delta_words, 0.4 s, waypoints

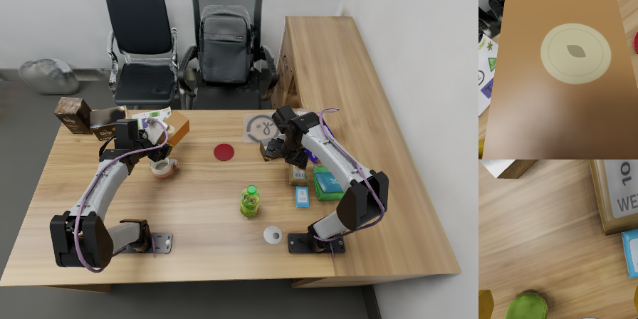R 176 779 444, -4 99 11, 94 7 -32, 88. L -265 777 519, 31 66 69, 84 15 -52, 57. Camera 945, 2 87 50, 100 -2 0

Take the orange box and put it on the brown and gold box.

R right 79 down 41 near 11 tipaway 3 ccw 13 tipright 5 close 1 L left 97 up 5 away 47 tipnear 1 ccw 11 tipright 5 close 6
